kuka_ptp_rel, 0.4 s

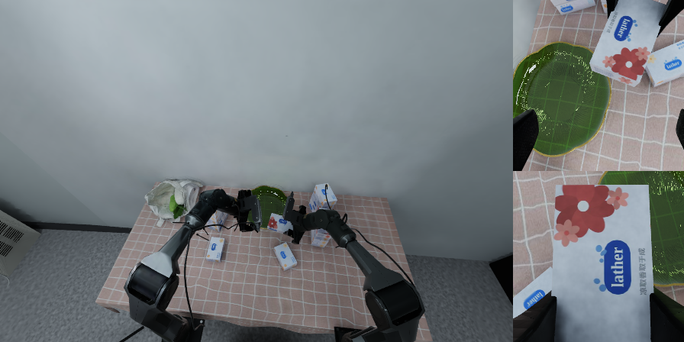R joints 22 95 -72 24 46 -71, 351 -77 171, 27 42 -86, 96 -22 19, 54. L joints -19 96 -84 -34 57 78, 356 60 244, 27 -54 -80, -96 -14 -23, 99. Camera -43 29 962, 65 4 -76, 7 -100 1

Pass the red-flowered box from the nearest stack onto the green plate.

R: PTP_REL {A1 0.14, A2 2.70, A3 -4.55, A4 0.56, A5 2.75, A6 -4.24}
R: GRIP(13.2)
L: PTP_REL {A1 -1.78, A2 2.98, A3 -3.59, A4 -0.28, A5 2.11, A6 3.39}
L: GRIP(99.6)
